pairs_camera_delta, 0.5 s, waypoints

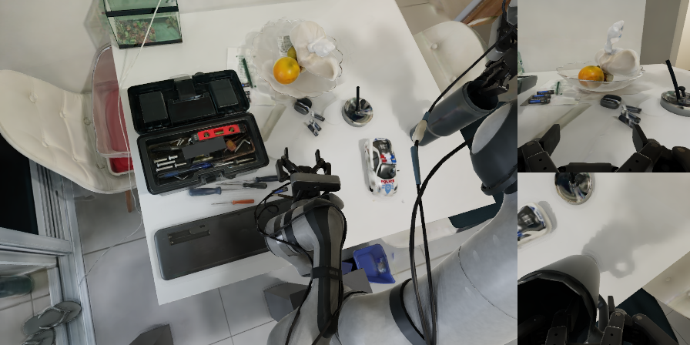R 597 -231 846, -15 31 94, 38 -86 34, 40. L 123 -66 895, -2 -86 51, 99 6 14, 89. Camera 872, 15 -30 -94

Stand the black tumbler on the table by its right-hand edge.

R: position x=+3 y=-7 z=-19 rotation rx=+0.5 ry=+0.3 rz=+0.0 grip=+1 | L: position x=+0 y=+0 z=+0
